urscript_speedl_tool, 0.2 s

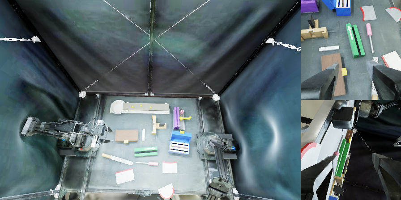R 113 1161 -141, -85 18 49, -26 -96 -8, 51. L -211 927 211, 78 62 -6, -8 0 -100, 40. Camera 1239, 1 90 44, 100 -2 0

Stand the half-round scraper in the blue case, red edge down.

speedl(in_tool([0.055, 0.007, -0.067, -0.36, 0.26, 0.37]), a=5) # right
rq_move(50) # right
speedl(in_tool([0.000, 0.004, 0.000, -0.02, 0.00, 0.00]), a=5) # left
rq_move(91) # left
